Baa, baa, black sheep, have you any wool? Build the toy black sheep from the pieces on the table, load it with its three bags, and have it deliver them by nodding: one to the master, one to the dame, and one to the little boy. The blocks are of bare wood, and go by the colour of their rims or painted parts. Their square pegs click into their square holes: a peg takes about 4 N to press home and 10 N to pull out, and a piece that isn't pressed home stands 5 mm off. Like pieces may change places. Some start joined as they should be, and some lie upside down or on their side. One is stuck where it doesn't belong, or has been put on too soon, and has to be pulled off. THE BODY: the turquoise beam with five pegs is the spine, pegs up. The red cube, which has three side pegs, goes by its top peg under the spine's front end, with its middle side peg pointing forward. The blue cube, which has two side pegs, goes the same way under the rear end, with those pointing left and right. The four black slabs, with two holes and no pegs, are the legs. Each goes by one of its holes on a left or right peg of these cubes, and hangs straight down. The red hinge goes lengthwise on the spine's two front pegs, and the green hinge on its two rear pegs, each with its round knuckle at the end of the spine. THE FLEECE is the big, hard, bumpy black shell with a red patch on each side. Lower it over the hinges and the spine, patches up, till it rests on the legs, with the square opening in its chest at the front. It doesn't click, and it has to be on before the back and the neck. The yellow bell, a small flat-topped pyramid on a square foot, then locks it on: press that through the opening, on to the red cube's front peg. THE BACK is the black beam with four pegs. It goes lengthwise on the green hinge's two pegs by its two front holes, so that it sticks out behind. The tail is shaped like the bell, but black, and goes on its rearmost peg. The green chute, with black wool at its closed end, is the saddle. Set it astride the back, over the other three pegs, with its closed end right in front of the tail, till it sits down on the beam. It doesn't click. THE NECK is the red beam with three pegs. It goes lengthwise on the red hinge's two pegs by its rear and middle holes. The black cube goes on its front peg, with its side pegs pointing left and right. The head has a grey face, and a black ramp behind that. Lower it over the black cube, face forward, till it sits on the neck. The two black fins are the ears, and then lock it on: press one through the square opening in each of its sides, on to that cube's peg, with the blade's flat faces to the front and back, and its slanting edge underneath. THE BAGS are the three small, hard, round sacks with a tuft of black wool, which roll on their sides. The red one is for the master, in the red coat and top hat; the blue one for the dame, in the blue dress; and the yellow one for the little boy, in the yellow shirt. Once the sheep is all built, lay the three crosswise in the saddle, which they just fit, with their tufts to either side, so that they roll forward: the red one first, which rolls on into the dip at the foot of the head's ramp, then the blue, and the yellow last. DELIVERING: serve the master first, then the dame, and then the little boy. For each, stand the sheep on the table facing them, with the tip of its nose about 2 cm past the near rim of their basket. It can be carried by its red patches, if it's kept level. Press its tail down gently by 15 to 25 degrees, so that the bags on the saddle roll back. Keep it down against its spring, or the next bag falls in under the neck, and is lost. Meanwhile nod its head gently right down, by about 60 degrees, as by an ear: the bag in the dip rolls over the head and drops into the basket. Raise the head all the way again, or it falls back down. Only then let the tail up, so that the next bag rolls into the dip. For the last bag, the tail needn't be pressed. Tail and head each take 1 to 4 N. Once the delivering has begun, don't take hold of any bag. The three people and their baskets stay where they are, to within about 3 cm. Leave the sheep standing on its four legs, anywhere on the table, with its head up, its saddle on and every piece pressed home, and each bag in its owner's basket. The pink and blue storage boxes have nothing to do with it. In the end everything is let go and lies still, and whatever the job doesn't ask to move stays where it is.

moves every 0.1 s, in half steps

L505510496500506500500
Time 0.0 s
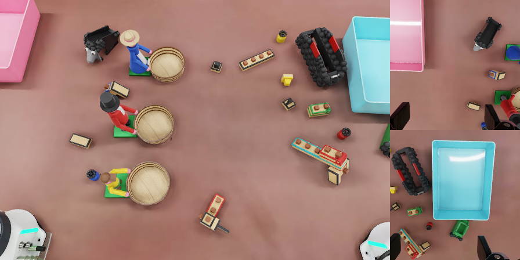C569 R640606381503600491600497493088e633558271 L381610393498600493600502499088e370556281

L511520495500512500500
L522546488501526498500
L533566483501538498500
L541582474501544498464
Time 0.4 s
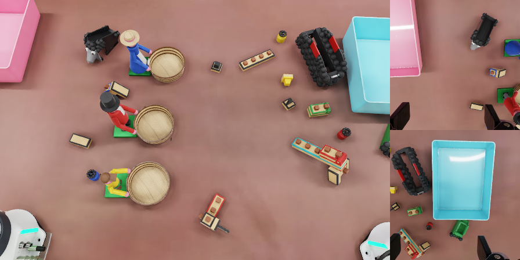C569 R640606381503600491600497493088e633558271 L384616393498600492599501488087e371556281

L544586467503548499464
L533564464503540499466
L530560462506540499483
L528558461506542499500
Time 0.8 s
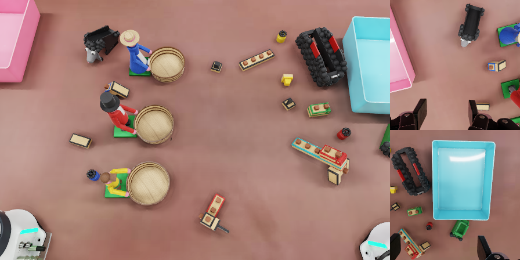C569 R640606381503600491600497493088e633558271 L390629390498600492595500468052e372555279

L522548467506536499500
L528556466503538499500
L532562466504542498500
L527552470504536498500
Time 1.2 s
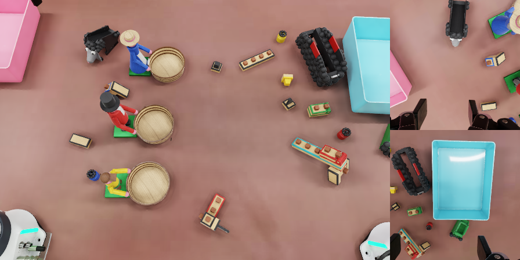C569 R640606381503600491600497493088e633558271 L395638387497600493587499451052e373554277

L528558468506540499500
L532560466506542499500
L525548469506536499500
L528554468503540499500
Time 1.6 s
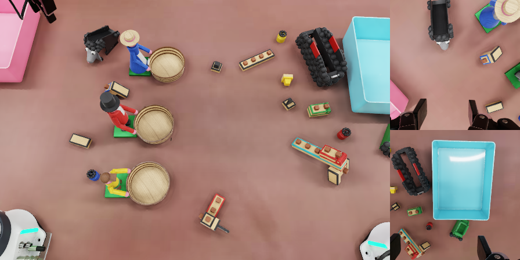C569 R640606381503600491600497493088e633558271 L400648385497600494577498436052e374554276

L531558468503542499500
L525548473504538501500
L528556473506540499500
L529562474506544499500
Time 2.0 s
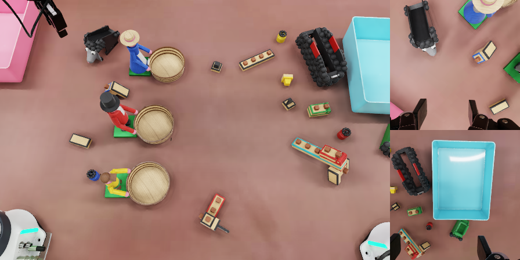C569 R640606381503600491600497493088e633558271 L405657381498600495563497423052e374554276

L522552478504536501500
L525560476504538501500
L530566479504542501500
L524558485504538501500
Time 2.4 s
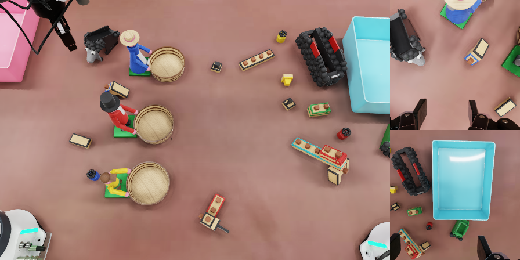C569 R640606381503600491600497493088e633558271 L409666378498600496548497412052e375554276

L528566483503542502500
L530572484503544502500
L527560489503538502500
L530566487503540499500
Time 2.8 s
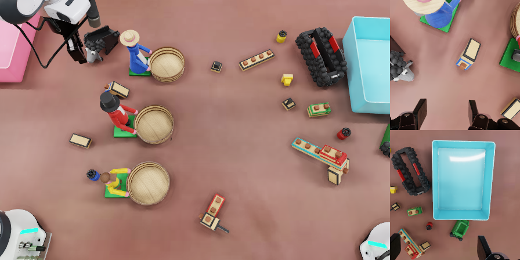C569 R640606381503600491600497493088e633558271 L414676375498600497531497405052e376555279

L532570485503544499500
L525560488504538501500
L529566485503540502500
L530566487503542502500
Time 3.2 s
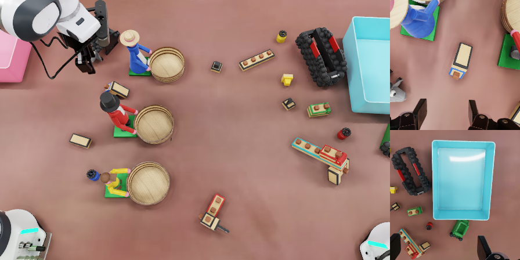C569 R640606381503600491600497493088e633558271 L418686373498600497514498401052e378557283

L528560487503540499500
L527556489503536499500
L520548492503532499500
L516540494504528501500
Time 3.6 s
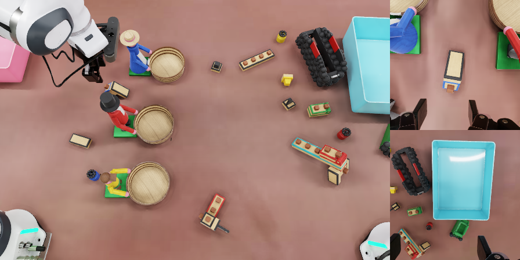C569 R640606381503600491600497493088e633558271 L423694371499600498498498400052e379559287

L516532494504524501500
L513526494503520502500
L511518495502516501500
L509516497502516501500
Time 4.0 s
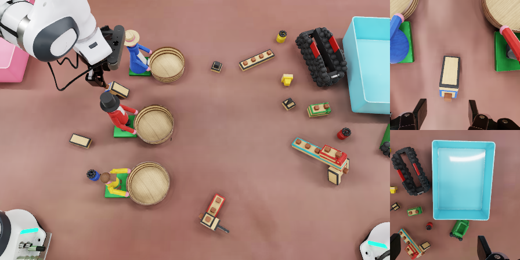C569 R640606381503600491600497493088e633558271 L424698370499600498490498401052e379560290

L508516498503516499500
L509516501504516501500
L508518498504516501500
L507514497504512501500
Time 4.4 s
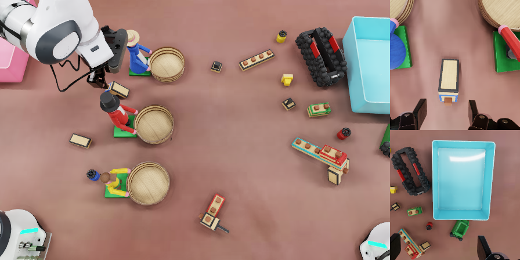C569 R640606381503600491600497493088e633558271 L426700370499600498485498401052e380561291

L504510498503510499500
L503504499502508501500
L502502501502506501500
L502500501503506502500
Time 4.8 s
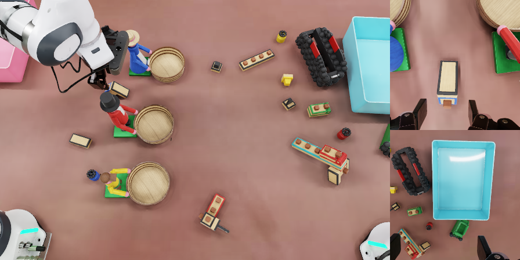C569 R640606381503600491600497493088e633558271 L426701369499600498484498401052e380561291

L502500501503506502500
hold
hold
hold
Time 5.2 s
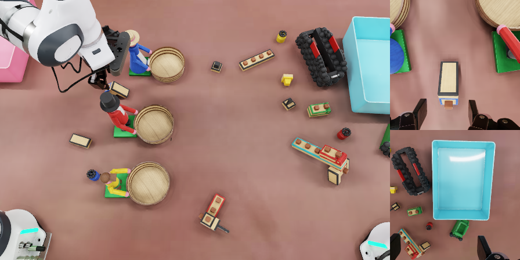C569 R640606381503600491600497493088e633558271 L426701369498600499482499402052e380561291

hold
hold
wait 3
L501502503
L504504505503498499500
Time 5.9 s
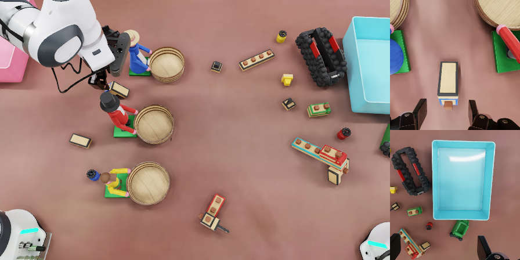C569 R640606381503600491600497493088e633558271 L426701369498600500481499402052e380561292

L504526505
L502548504
L502566501
L502576501
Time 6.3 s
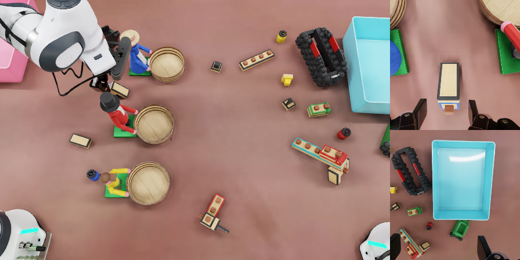C569 R640606381503600491600497493088e633558271 L426707370498600501480501402052e381563294

L503564502
L504548505
L504528508
L505514511
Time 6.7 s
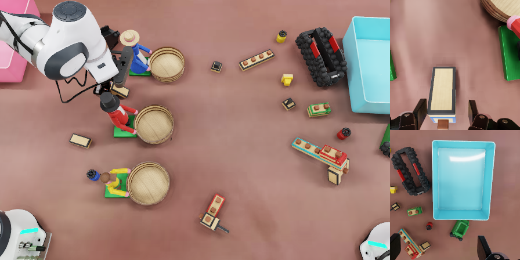C569 R640606381503600491600497493088e633558271 L426714369499600500480500402052e382566299

L504504512
L505502511
L505502511
L505502511
L503502509500494500493
L503502509500494500493
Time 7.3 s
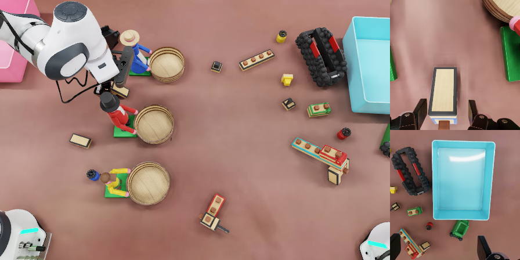C569 R640606381503600491600497493088e633558271 L426715369499600501481500402048e382567300

L503502509500496500494
L503504507
L502504504
L500502500
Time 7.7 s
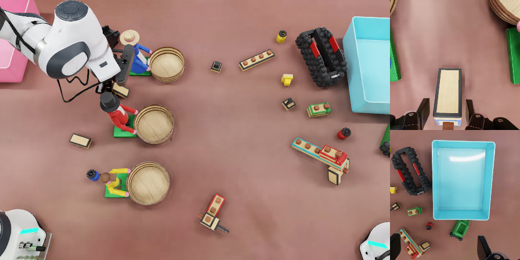C569 R640606381503600491600497493088e633558271 L427715370499600501482501402045e382567300

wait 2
L497496498
L497496498
L497496498
L497496498
L497496498499500502460
